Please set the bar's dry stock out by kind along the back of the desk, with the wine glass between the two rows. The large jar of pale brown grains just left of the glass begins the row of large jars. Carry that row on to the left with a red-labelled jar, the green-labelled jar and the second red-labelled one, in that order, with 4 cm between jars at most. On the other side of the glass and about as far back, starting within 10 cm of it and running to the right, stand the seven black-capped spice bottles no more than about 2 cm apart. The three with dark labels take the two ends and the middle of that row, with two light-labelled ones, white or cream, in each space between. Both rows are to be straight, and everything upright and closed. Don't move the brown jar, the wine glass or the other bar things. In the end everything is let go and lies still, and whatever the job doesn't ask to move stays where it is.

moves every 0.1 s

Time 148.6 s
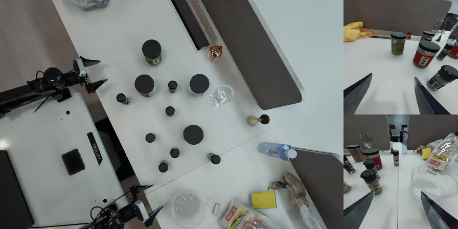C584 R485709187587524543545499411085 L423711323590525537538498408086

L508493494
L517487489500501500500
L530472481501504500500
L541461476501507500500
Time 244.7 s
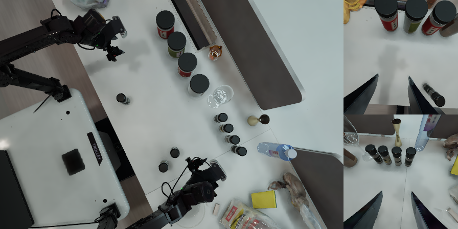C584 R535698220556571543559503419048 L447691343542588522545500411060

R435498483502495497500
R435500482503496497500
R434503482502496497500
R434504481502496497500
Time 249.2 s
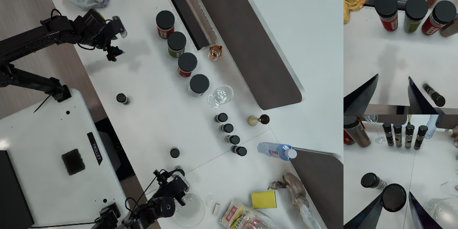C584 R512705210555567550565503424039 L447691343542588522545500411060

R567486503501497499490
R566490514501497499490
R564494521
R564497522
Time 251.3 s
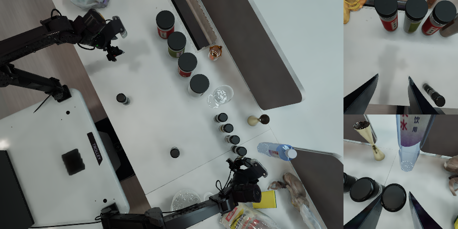C584 R584716221555565552567502426039 L447691343542588522545500411060

R497500500
hold
hold
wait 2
R500500500500500500514
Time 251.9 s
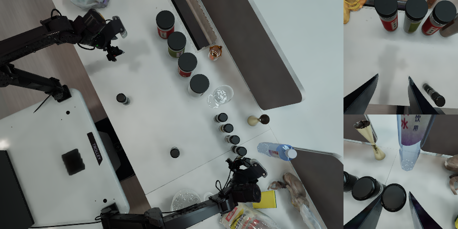C584 R583716221554566552567503426039 L447691343542588522545500411060

R500500500500500500510
R500499500500500500507
R502497500
R503497500
R503497500
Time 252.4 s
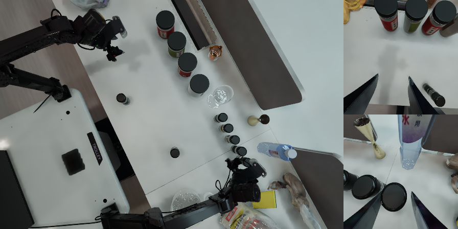C584 R583716221554567552567504426048 L447691343542588522545500411060

R497488496
R492480491
R485469488
R480464487
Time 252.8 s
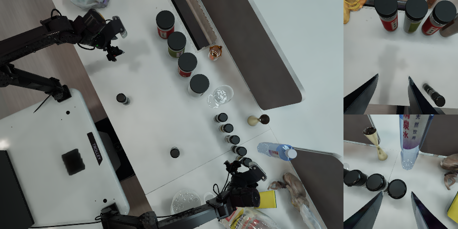C584 R580710219554566552567503426048 L447691343542588522545500411060

R463469493500500500500
R449475500500501501500
R440482506
R438488508501502499500
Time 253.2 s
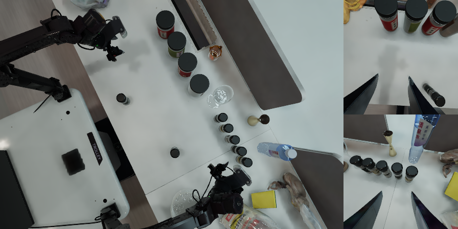C584 R558698218554567551566503425048 L447691343542588522545500411060

R437495505501503499500
R438499504500504499500
R438500504500503499500
R438502503501503499500
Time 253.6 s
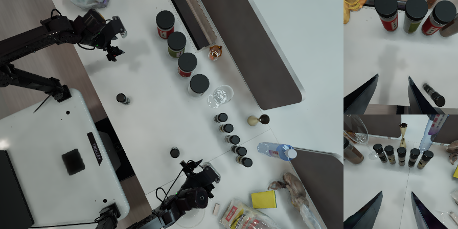C584 R535698220556567550565503424048 L447691343542588522545500411060

R437504501501504499500
R437505502500504499500
R441506502500504499500
R445507501500504500500
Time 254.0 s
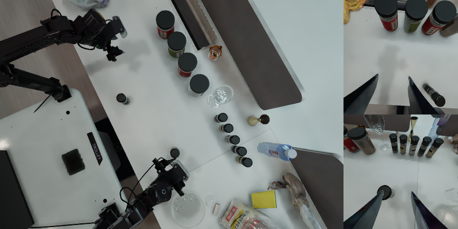C584 R506699222558565549563502422048 L447691343542588522545500411060

R457509501500504500500
R466511501500503501500
R484516502499503501500
R498517504
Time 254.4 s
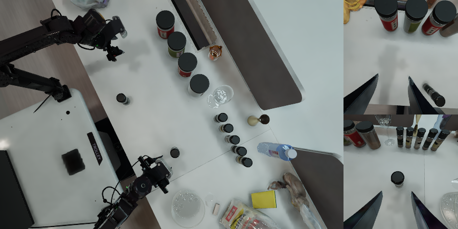C584 R494702223559565548562502421048 L447691343542588522545500411060

R504512503
R503505501
R502502500
R501503500
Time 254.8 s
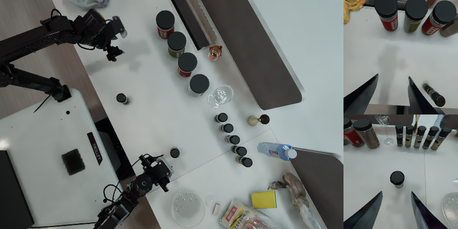C584 R495704224559565547561502421048 L447691343542588522545500411060

R501503500
R501503500
R501502500
hold
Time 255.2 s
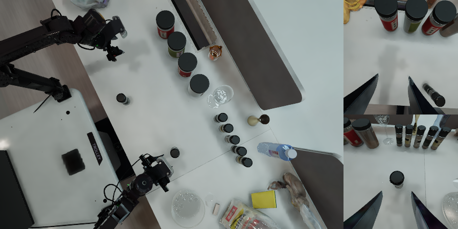C584 R495704224559566547561502420048 L447691343542588522545500411060

hold
hold
hold
R507509505500500500518
R513517510500500500518
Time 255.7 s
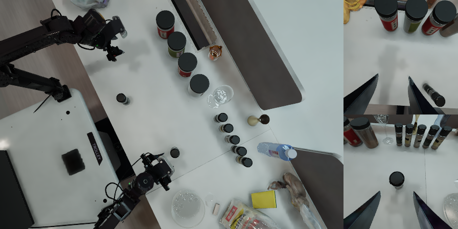C584 R496706225560566546560502420056 L447691343542588522545500411060

R517521514500500500510
R519520516
R517514515
R514508513502498498500
